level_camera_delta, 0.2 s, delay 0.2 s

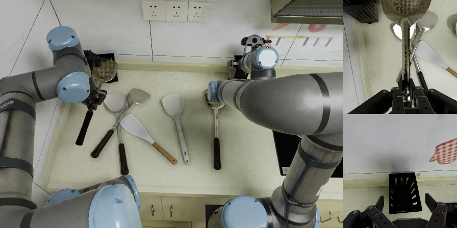R 307 872 786, 2 80 60, 100 0 -3, 87. L -275 782 520, 0 100 0, 99 0 -12, 18. Camera 994, 0 85 53, 100 0 0

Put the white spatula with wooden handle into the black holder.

R452458427490489496501 L500500500500500500482
